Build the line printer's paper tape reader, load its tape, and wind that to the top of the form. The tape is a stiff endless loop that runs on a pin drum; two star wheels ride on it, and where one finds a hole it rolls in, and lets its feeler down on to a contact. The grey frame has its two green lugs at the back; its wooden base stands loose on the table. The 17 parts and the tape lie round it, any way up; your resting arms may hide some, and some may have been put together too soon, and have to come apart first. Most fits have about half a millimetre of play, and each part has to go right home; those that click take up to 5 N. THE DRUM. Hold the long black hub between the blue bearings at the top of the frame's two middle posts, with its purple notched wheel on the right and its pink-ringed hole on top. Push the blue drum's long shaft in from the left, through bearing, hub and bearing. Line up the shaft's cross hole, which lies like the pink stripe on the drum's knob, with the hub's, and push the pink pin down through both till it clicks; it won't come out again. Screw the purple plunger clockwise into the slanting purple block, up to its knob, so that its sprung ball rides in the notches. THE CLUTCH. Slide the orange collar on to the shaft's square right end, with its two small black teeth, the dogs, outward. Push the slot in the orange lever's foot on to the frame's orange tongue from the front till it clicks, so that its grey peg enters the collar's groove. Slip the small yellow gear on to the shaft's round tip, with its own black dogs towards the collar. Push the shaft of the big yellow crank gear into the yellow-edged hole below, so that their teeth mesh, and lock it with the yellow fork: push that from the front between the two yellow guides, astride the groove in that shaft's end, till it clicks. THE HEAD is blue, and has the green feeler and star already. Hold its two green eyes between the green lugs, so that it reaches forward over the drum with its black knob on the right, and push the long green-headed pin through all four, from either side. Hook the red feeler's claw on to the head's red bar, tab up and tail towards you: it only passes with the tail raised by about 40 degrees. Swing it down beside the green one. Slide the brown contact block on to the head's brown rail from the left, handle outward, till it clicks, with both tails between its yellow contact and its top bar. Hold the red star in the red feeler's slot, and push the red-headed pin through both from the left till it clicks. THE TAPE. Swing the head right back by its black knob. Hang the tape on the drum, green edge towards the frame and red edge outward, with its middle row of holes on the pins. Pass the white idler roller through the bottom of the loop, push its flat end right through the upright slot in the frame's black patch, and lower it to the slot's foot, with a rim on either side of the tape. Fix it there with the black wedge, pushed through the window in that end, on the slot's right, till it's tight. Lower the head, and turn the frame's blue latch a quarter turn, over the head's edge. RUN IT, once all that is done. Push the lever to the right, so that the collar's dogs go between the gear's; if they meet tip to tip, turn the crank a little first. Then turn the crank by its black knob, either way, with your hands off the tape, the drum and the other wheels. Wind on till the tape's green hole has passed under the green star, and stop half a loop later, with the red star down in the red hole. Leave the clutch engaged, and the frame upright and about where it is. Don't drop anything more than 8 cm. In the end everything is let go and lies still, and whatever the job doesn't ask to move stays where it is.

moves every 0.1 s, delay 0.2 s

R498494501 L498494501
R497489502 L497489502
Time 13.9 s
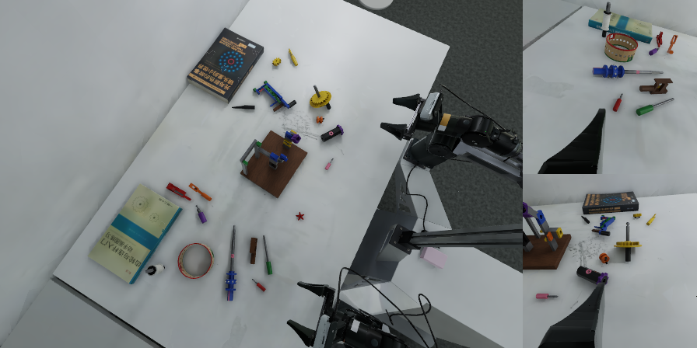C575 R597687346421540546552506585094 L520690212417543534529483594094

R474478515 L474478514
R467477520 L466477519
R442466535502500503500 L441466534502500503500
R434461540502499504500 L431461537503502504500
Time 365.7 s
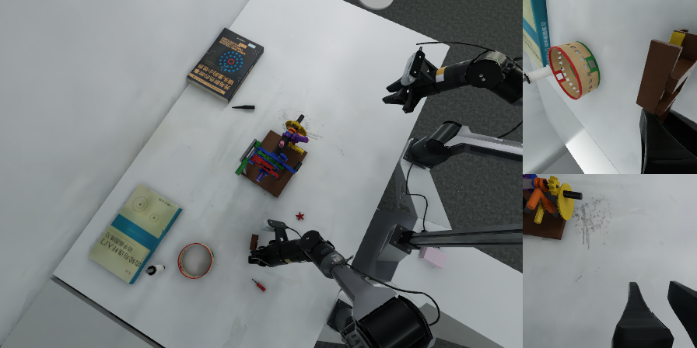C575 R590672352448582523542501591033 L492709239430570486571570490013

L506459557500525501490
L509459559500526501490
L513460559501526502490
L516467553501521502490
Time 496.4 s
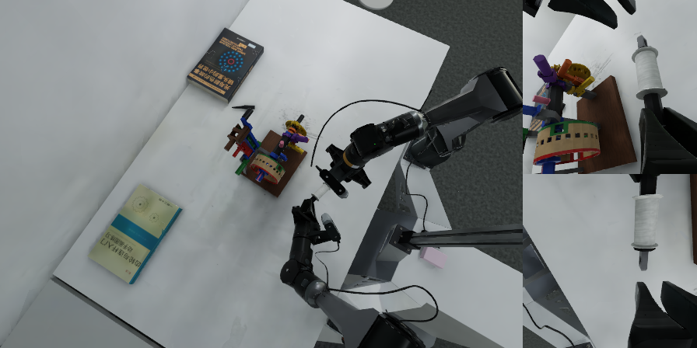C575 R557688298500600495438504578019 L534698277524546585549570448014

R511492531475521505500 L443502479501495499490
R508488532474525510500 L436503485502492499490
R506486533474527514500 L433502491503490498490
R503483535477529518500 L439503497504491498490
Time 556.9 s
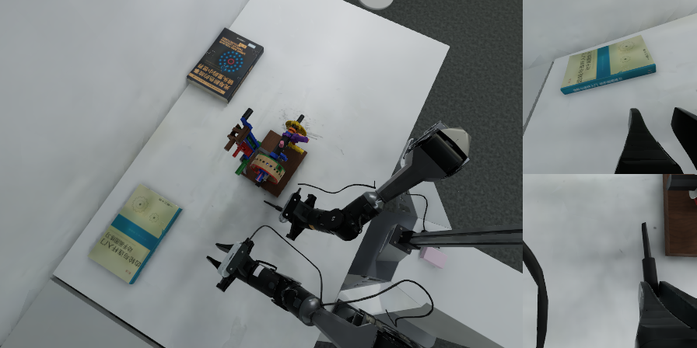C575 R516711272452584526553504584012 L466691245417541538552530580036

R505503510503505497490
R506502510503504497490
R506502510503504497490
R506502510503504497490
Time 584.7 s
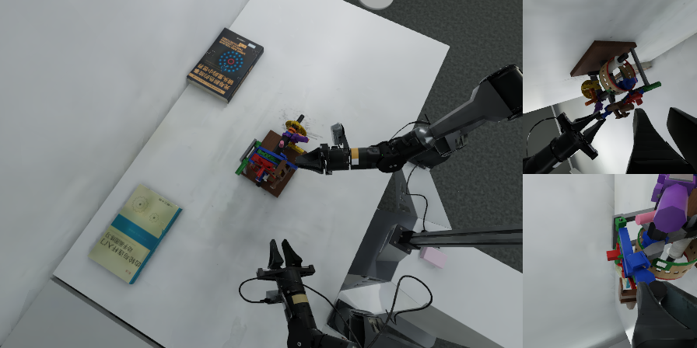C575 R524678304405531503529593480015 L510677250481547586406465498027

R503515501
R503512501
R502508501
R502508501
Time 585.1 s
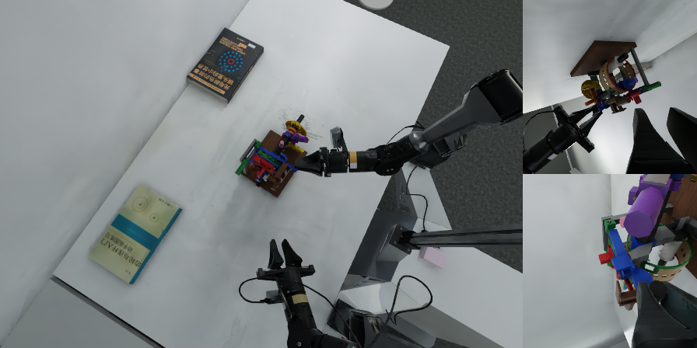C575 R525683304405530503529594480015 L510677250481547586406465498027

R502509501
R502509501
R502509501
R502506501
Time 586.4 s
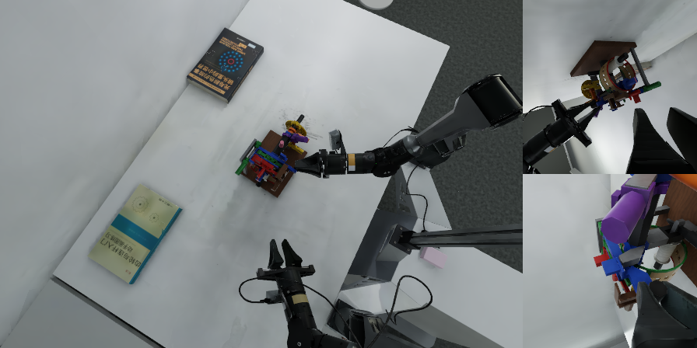C575 R525686304404528504527594481015 L510677250481547586406465498027

R502504501
R500503500
R499503500500500500490
R498505499
R498505499
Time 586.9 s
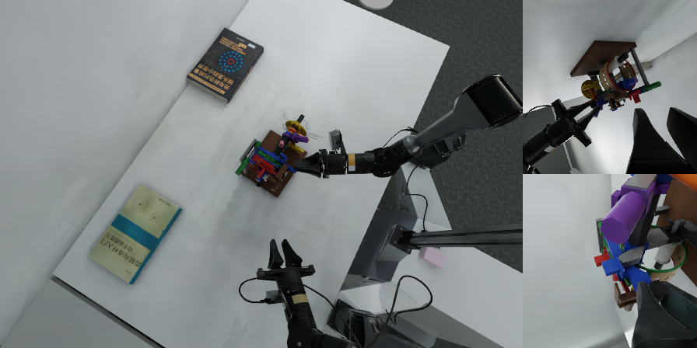C575 R525686304404528504527594481015 L510677250481547586406465498027

R498502499500500500514
R499500500500500500514
R499500500500500500511
R498499499
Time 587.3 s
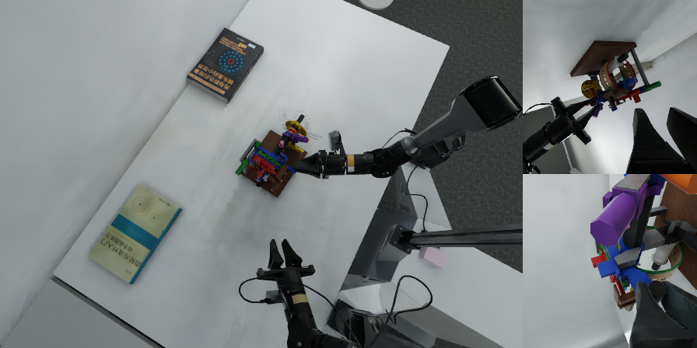C575 R525688304404529504528594480028 L510677250481547586406465498027

R497498499
R497497499
R497497499
R502496499
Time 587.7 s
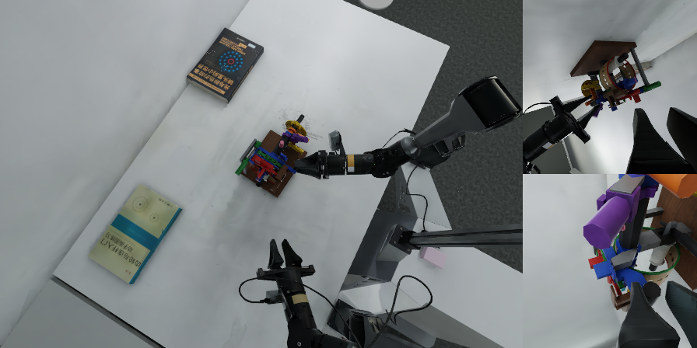C575 R525688304404529504528594480028 L510677250481547586406465498027

R507495499
R514494499
R520492500
R523491500
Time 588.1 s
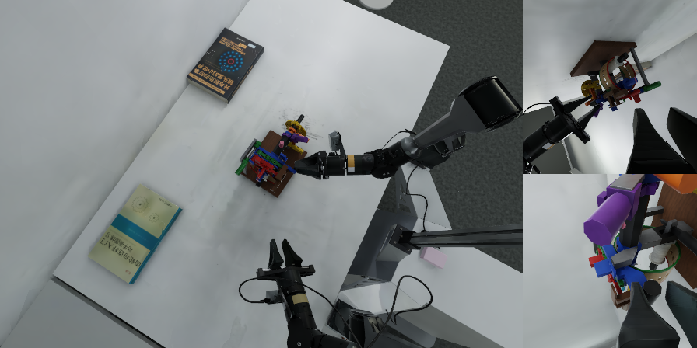C575 R526688304404529503528594480028 L510677250481547586406465498027

R524490501
R519486500506497500500
R513482500511494498500
R509479499519489496500
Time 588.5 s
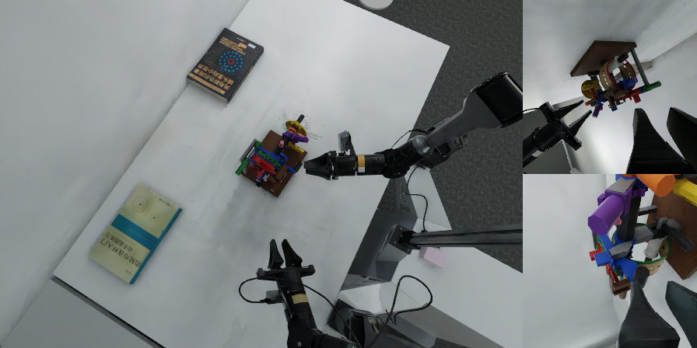C575 R533685303404529503528595483028 L510677250481547586406465498027

R508479498523485494500
R506477499529482494500
R503474498533479494500
R501473498536476495500
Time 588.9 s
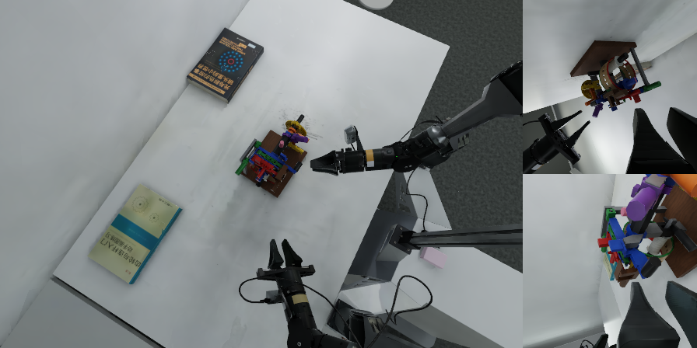C575 R535678303406535496534593512028 L510677250481547586406465498027

R499474499537475496500
R498477501537474496500
R497479503538474497500
R496481505537473497505
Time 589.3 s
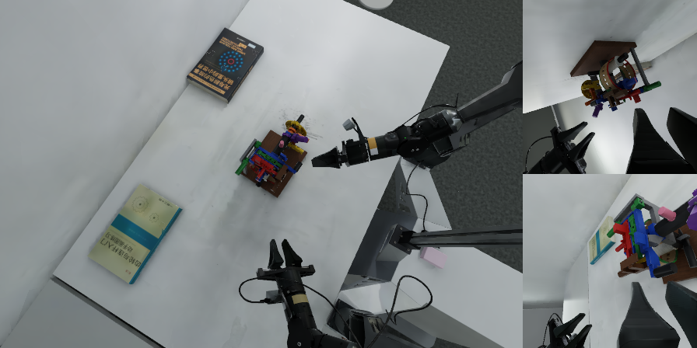C575 R534670303411544486530578555028 L510677250481547586406465498027

R495483507537473497505
R494485508535472498500
R493488508534470498500
R492493507532469497500
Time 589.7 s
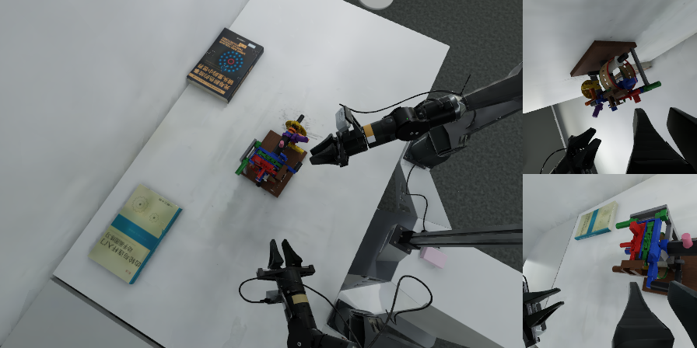C575 R531665305418553481511548587033 L510677250481547586406465498027

R492497506531468496500
R493501507530467496500
R493502507529465497500
R492504507528464497500
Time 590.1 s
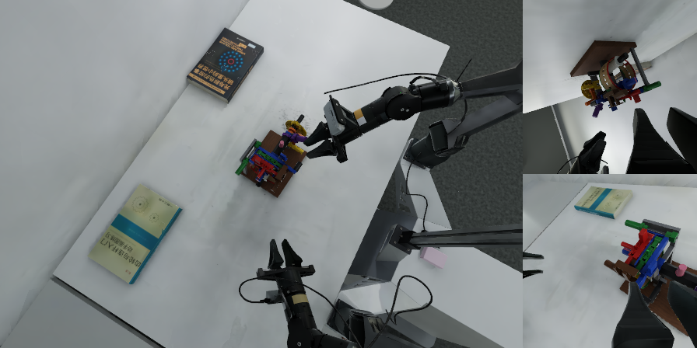C575 R528663307426562474484521596033 L510677250481547586406465498027

R492505507526463497500
R491508507523464498500
R491511506520465498500
R491514504516469498500
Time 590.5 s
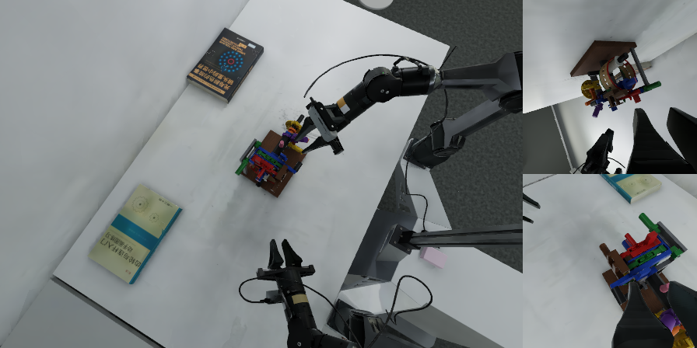C575 R523665310441573466444493582033 L510677250481547586406465498027

R492515502513472498500
R493515500509478497500
R494514499506483497500
R498509499503490498500
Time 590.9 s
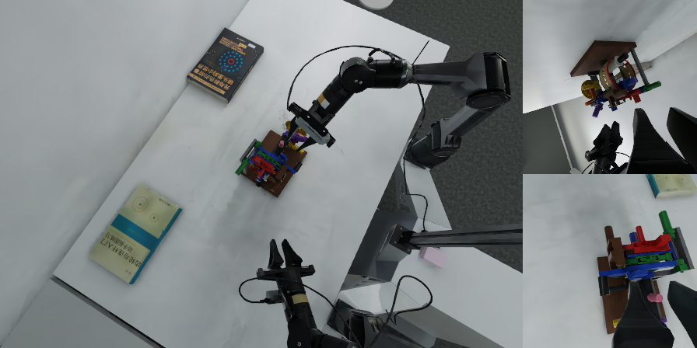C575 R520669311452578461424484563033 L510677250481547586406465498027

R501504500501495499500
R503500500
R503499500
R503499500
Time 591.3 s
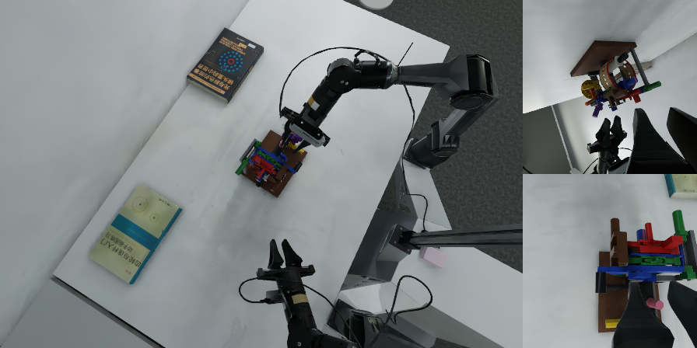C575 R519672311456580459419484556033 L510677250481547586406465498027

R503499500
R502499500
R502499499
hold
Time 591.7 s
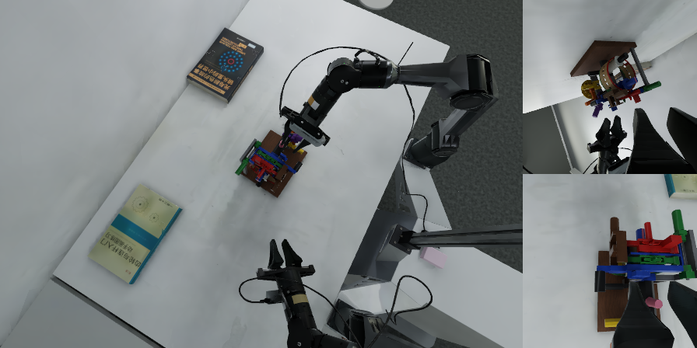C575 R519672311456580459419484556033 L510677250481547586406465498027

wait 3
R497505497
R494510495
R494512494500501499500
R493515494
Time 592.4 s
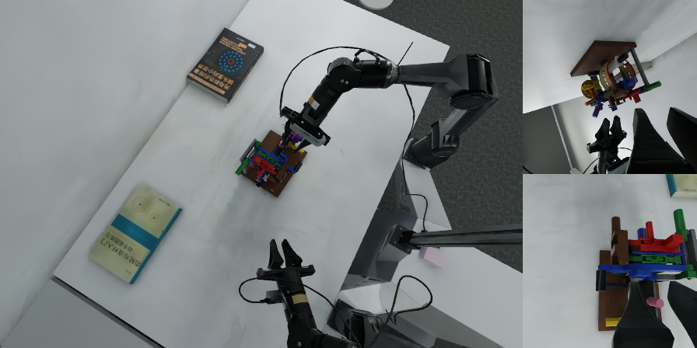C575 R519672311456580459418484556033 L510677250481547586406465498027

R493515493
R493514494
R493513495
R494511496
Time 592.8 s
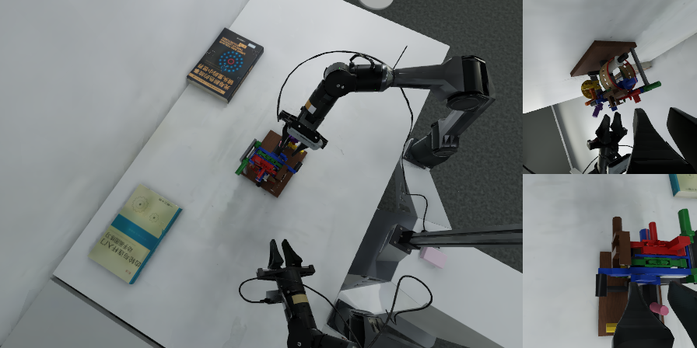C575 R517675309457580459418484555033 L510677250481547586406465498027

R494511496
R494512496
R495511496
R496509496
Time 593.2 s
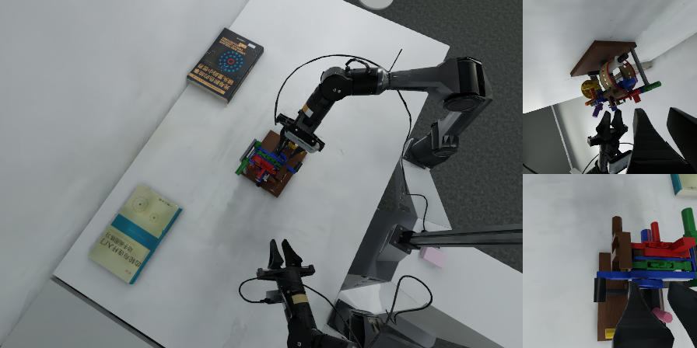C575 R516677309457581459418484556033 L510677250481547586406465498027

R497507497
R497505498500501500479
R498505498500501500479
R498505498500501500489
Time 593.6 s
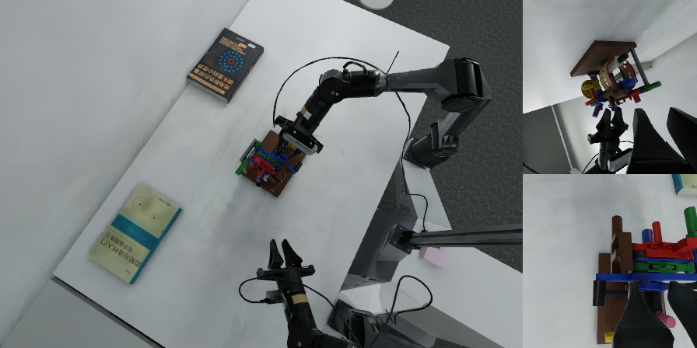C575 R516678308457581459418484556021 L510677250481547586406465498027

R497505499500501500493
R497505499500501500493
R497504499500501500493
R497504499
R497504499
R497504499
R497504499
R497504499
R497504499
R497504499
R497504499
R499502500499504500490
R502500501499506499490
R500501500498512498504
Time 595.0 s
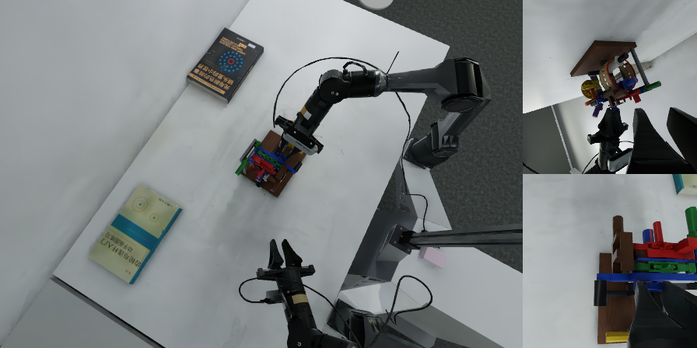C575 R516678308457581459418485556019 L510677250481547586406465498027

R499502499497517497500
R499502500497521497490
R499502500496522497490
R499502500496523497504
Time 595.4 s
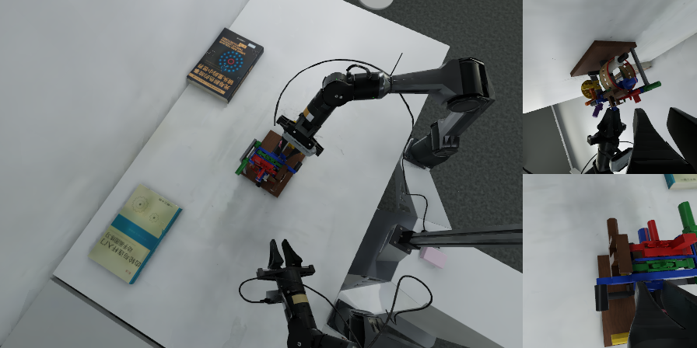C575 R516678308453580464428487568019 L510677250481547586406465498027

R499502500496523497500
R498502500496523497500
R498502500496523498500
R498502500496523498500
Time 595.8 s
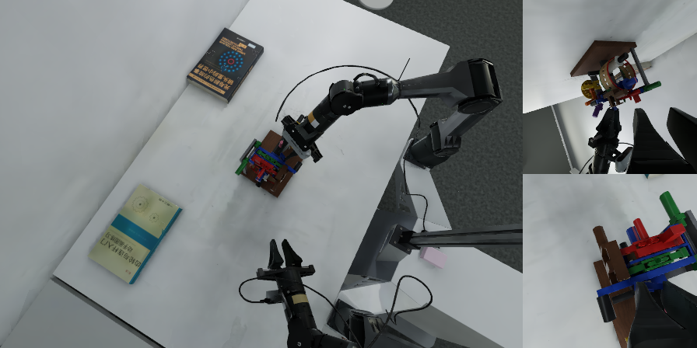C575 R515678308447581474446492584019 L510677250481547586406465498027

R498502500496523499500
R498502501496522499500
R498502501496522499500
R498502501496522499500
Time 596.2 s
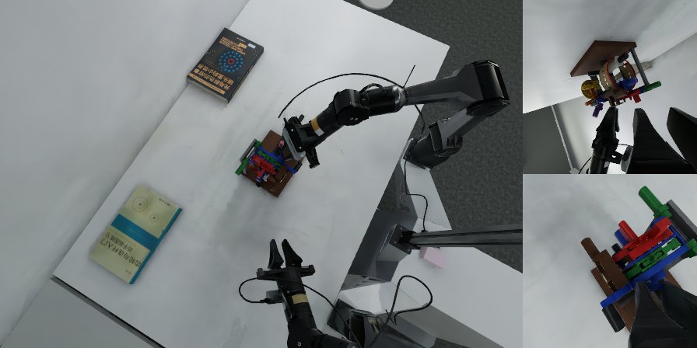C575 R515678308443581485471497596018 L510677250481547586406465498027

R498502501496523500500
R498502501496523500500
R498502502496523500500
R498502502495523500500
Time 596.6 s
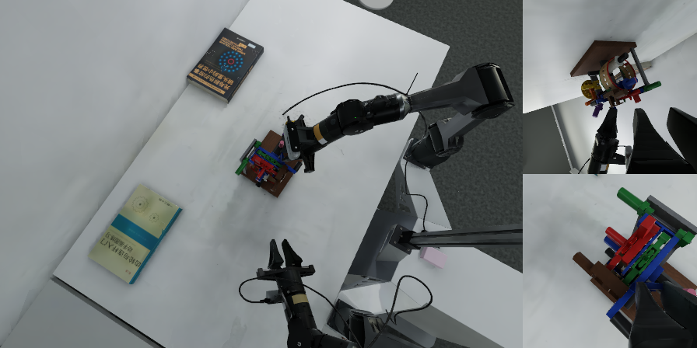C575 R515678308441581496494501600018 L510677250481547586406465498027

R498502503495523500500
R498502503494524500500
R498502503494525500500
R498501503494525500500
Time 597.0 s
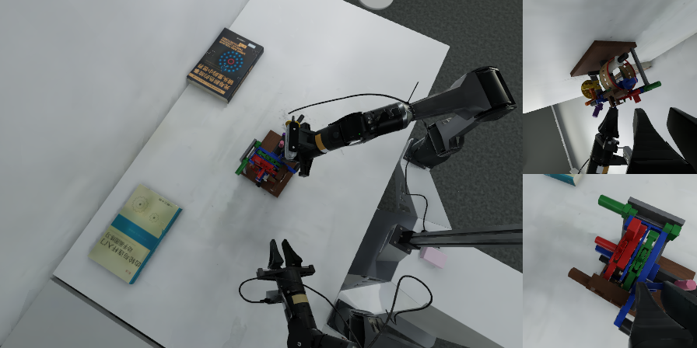C575 R515678308441580505514504599018 L510677250481547586406465498027

R498501503494526501500
R498502504493526501500
R498502504493526502500
R498501504494525502500
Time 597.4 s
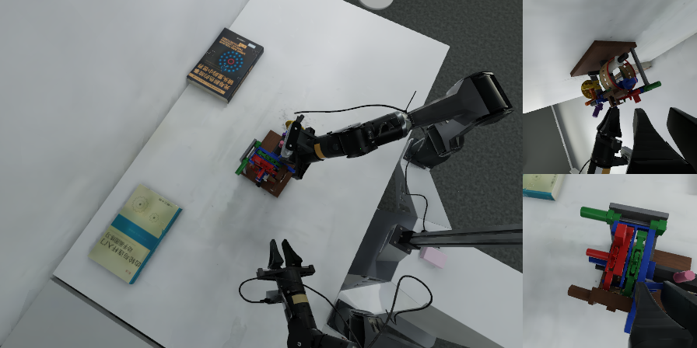C575 R514678308443580517539509592018 L510677250481547586406465498027

R498501504494524502500
R498501504495520501500
R498501504496516501500
R499501504497511501500
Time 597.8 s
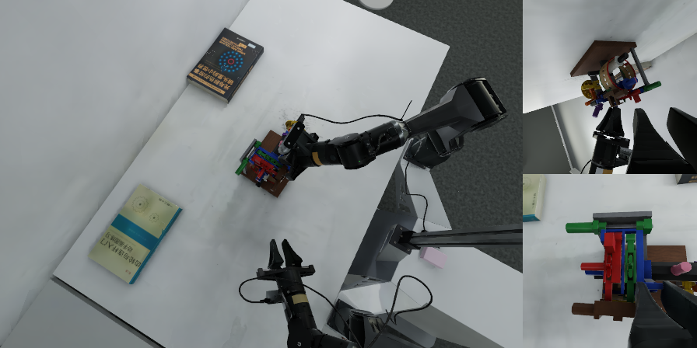C575 R514678308446581525556512582019 L510677250481547586406465498027

R498501504498508501500
R498501504498507501500
R498501504498506501500
R498501504498506501500
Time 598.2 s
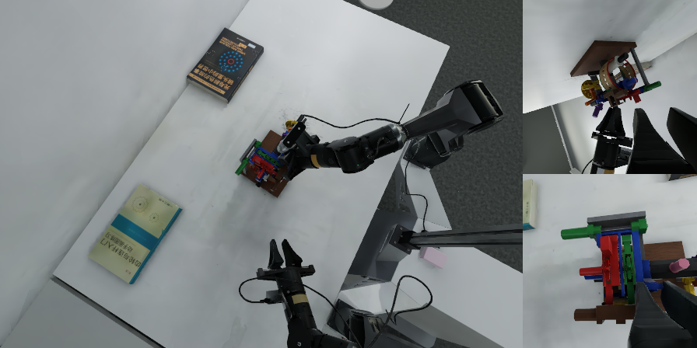C575 R514678308447581527560513579019 L510677250481547586406465498027

R499501503498505501500
R499501502498503501500
R499501501499502501490
hold
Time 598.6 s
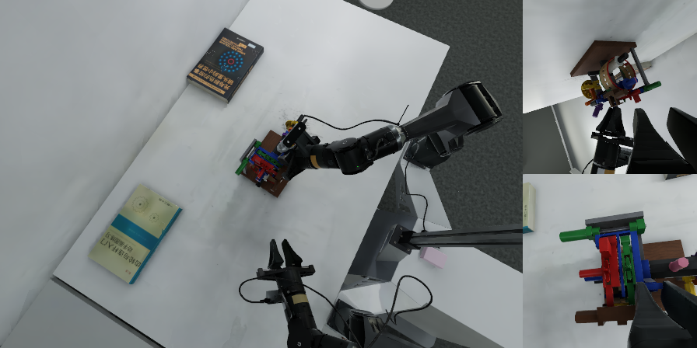C575 R514678308448581528562514577019 L510677250481547586406465498027

R499501501500501500504
R500500501
R501499500
R500499500500499500516
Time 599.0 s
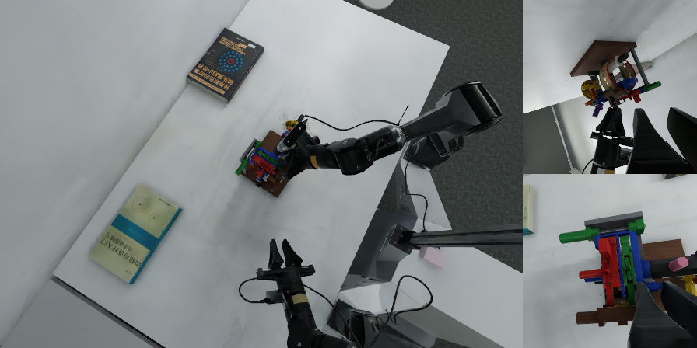C575 R514678308448581528563514577019 L510677250481547586406465498027

R500499500500499500516
R500498500502497499510
R501495500503496499500
R501494500503495499500
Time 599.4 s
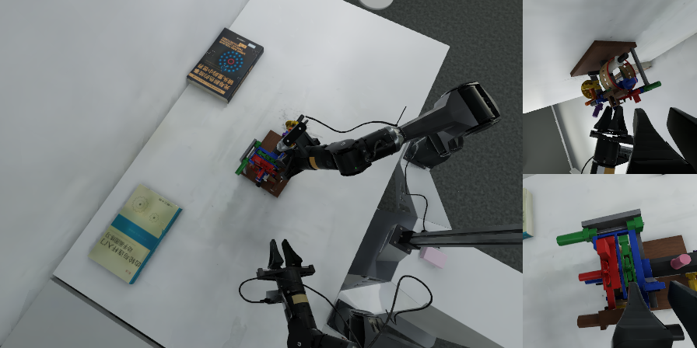C575 R514680308448581528566517574034 L510677250481547586406465498027

R502495501503496499500
R504492500503497499500
R507489499
R510484497
